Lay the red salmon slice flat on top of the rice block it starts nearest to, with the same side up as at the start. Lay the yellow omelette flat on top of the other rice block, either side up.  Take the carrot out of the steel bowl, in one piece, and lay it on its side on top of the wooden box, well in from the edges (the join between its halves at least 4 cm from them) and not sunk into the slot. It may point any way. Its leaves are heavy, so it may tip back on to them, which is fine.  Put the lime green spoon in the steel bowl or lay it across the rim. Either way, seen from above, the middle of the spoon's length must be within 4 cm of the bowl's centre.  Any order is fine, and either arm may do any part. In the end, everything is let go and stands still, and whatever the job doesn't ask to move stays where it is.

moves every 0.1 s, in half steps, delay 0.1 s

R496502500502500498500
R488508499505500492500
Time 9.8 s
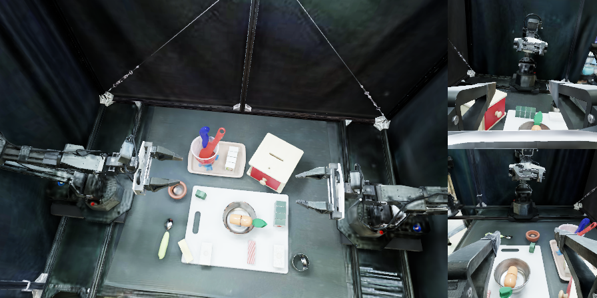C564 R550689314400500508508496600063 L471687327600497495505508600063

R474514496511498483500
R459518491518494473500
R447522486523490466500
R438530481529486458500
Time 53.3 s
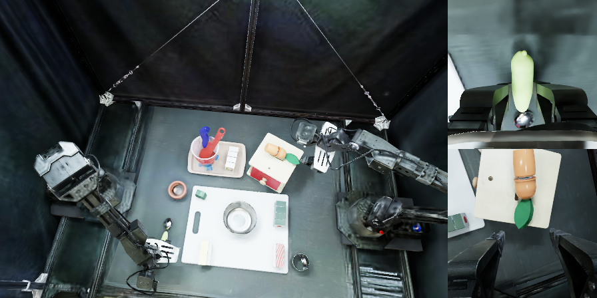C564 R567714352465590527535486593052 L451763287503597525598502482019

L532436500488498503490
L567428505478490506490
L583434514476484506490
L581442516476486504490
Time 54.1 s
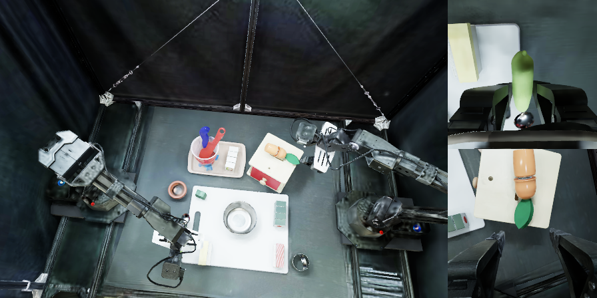C564 R567714352465590527535486593052 L470747289496600505599505488019

L573462512478494502490
L577462512478496500490
L573462510480496500490
L549472508486496499490
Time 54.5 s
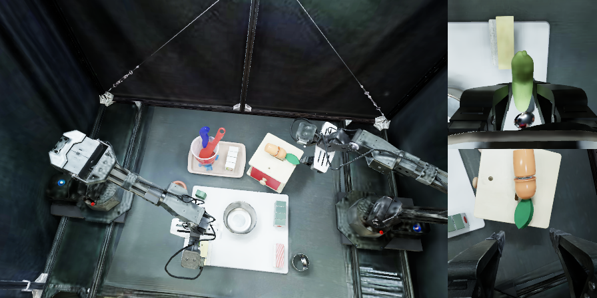C564 R567714352465590527535486593052 L484741291495600492599504489019

L542476505488498499490
L540476503488500499490
L540474505488498499490
L537478507488498499490
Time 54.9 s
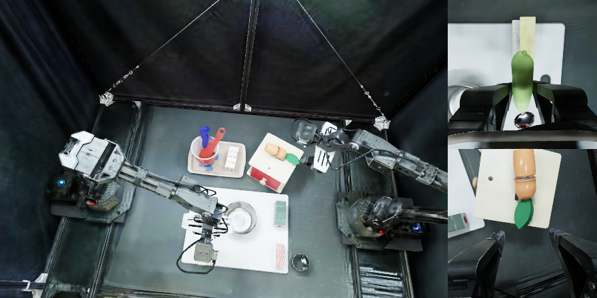C564 R567714352465590527535486593052 L491738292495599485599503490019

L531480506490498499490
L522482502492498499490
L520484502494500498490
L518482503494500498490
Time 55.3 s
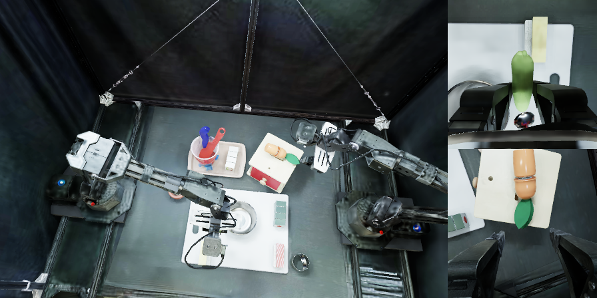C564 R567714352465590527535486593052 L496736293495598480599503490019

L518484503494500498490
L518484503494498496490
L516484503494498496490
L512486501
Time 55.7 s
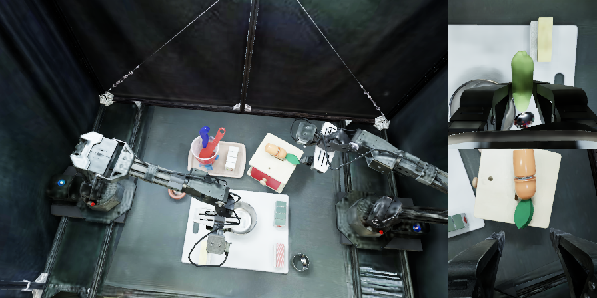C564 R567714352465590527535486593052 L499735294495597478599502490019

L506488500
L504488500
L502490500
L502490500
L502490500
L502490498
L504490500
L504490500
L504490500
L502488500
L502488500
L502490500
L502490500
L529500506
L553512512
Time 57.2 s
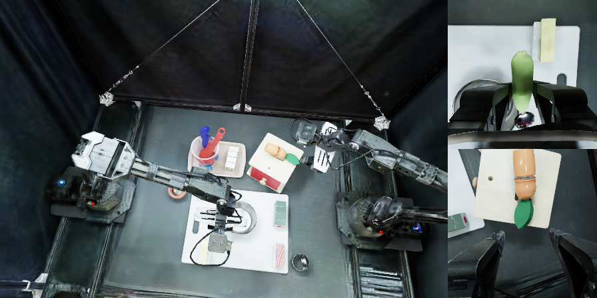C564 R567714352465590527535486593052 L501734294496597476599501490019

L567532517
L570540519
L547530512
L541526509
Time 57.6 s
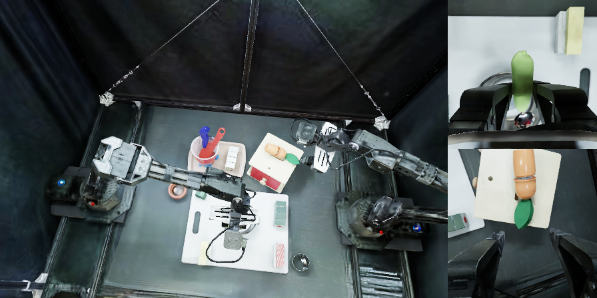C564 R567714352465590527535486593052 L511739296497597476600501490019

L539526507
L525534506
L506540506
L498540502
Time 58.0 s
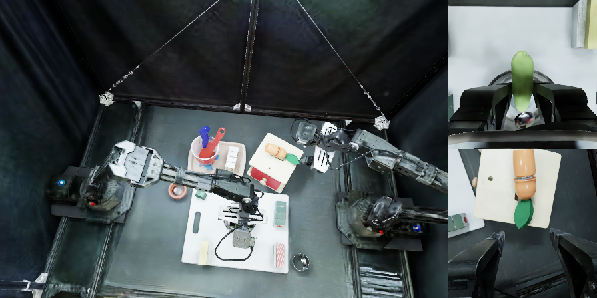C564 R567714352465590527535486593052 L517744298497597476600501490019

L492542503
L492536501
L492528501
L492520501
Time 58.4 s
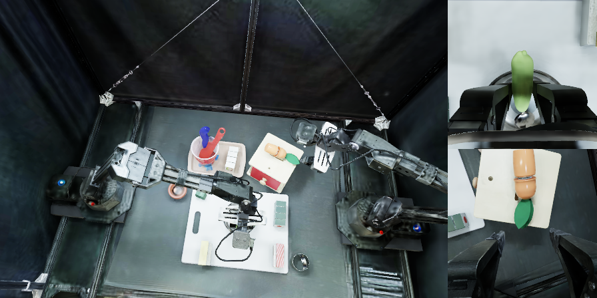C564 R567714352465590527535486593052 L517750298498597476600500490019

L492514501
L492512501500500504515
L492512503500500504515
L492510503500500504510
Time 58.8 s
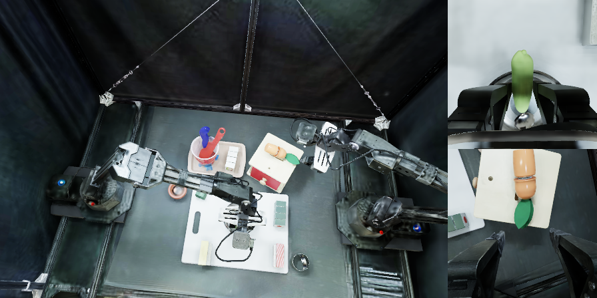C564 R567714352465590527535486593052 L517751298497597476600500490026

L494504500
L494504502
L494504500
L494502502
L498480502
L500454504
L491426509
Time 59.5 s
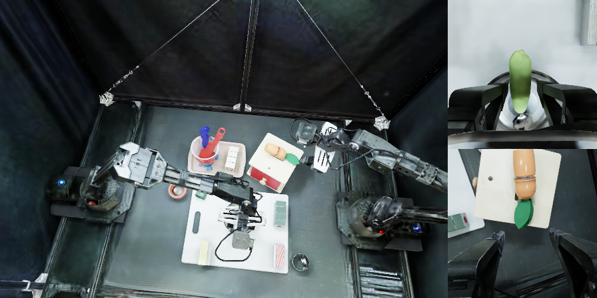C564 R567714352465590527535486593052 L517751298496597476599502490032

L479410514
L453398520
L434402525500498494500
L424422526
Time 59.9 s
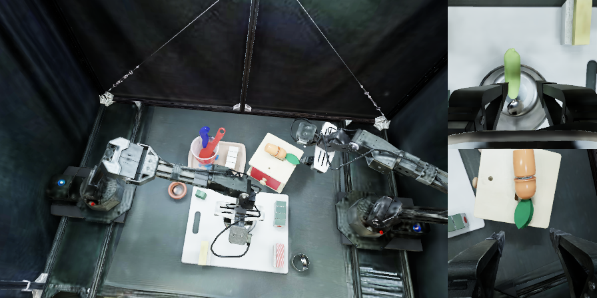C564 R567714352465590527535486593052 L512738300495597476599502489032

L426440524
L437456519
L447466516
L467480511
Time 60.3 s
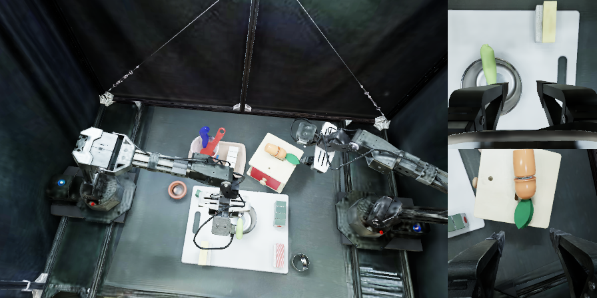C564 R567714352465590527535486593052 L501728303496597476600501490032

L480490506
L490496503
L492496503
L494496502
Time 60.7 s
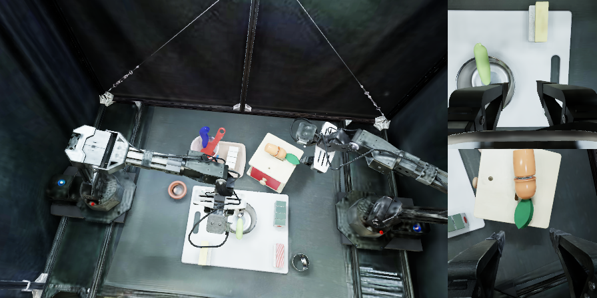C564 R567714352465590527535486593052 L499727304496597476600501490032

L494498502
L494496502
L496496502
L494496500
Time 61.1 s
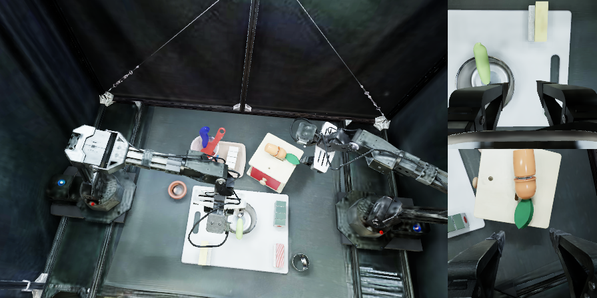C564 R567714352465590527535486593052 L499727304496597476600501490032

L496496500
L494496500
L494498500
L496498500
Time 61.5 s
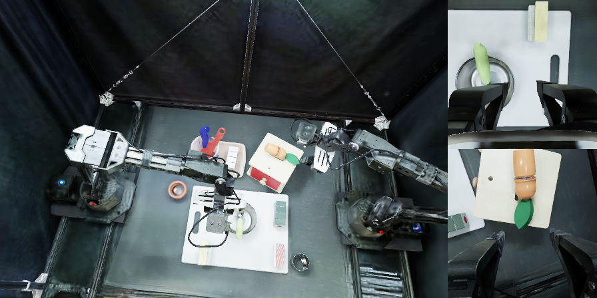C564 R567714352465590527535486593052 L499727304496597476600501490032

L496498500
L496498500
L496498500
L496498500
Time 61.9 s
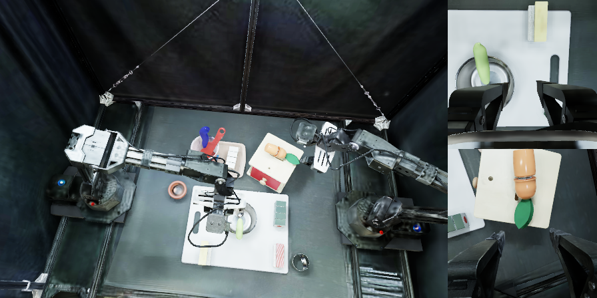C564 R567714352465590527535486593052 L499727304496597476600501490032

L496498500
L496498500
L496498500
L496498500
L496496500
L496498502
L496498502
L496496502
L496498502
done
